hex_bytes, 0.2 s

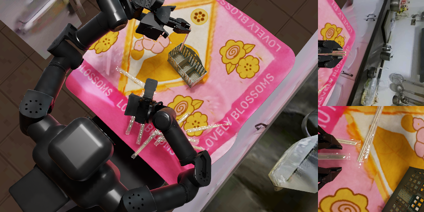R -50 1416 260, 9 94 33, 97 0 -26, 37. L 105 1137 505, 92 28 -26, -23 -12 -97, 10. Camera 1473, 0 99 17, 100 0 0

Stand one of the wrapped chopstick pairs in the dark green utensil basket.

7FE7F8807800800800A8F8197FF84381A822819FFF
